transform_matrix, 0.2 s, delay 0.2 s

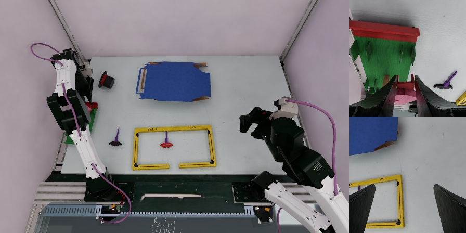R 199 -244 277, 94 9 -34, -3 -95 -31, 83. L 401 450 96, 3 1 -100, 7 -100 -1, 25. Camera -163 11 941, 49 3 -87, 0 -100 -3
right matrix: 0.353 -0.028 0.935 0.199 -0.302 -0.950 0.086 -0.244 0.886 -0.312 -0.344 0.277; gripper: 0.083
left matrix: 0.997 0.068 0.027 0.401 0.067 -0.998 0.014 0.450 0.028 -0.013 -1.000 0.096; gripper: 0.025

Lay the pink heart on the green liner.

right matrix: 0.353 -0.028 0.935 0.199 -0.302 -0.949 0.086 -0.244 0.886 -0.313 -0.343 0.277
left matrix: 0.999 -0.034 -0.005 0.409 -0.034 -0.999 0.012 0.480 -0.005 -0.012 -1.000 0.093; gripper: 0.000
